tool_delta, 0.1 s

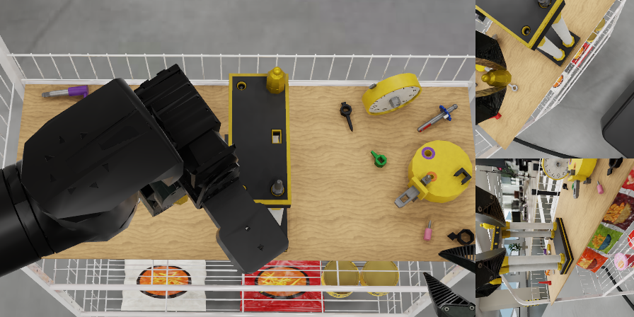R 228 837 185, -72 34 61, -65 -1 -76, 28. L -66 798 263, -9 99 10, -80 -1 -59, 21. Camera 1025, 0 94 35, 100 0 0

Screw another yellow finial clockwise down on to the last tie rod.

R500500500500500500501 L520465466502500516479
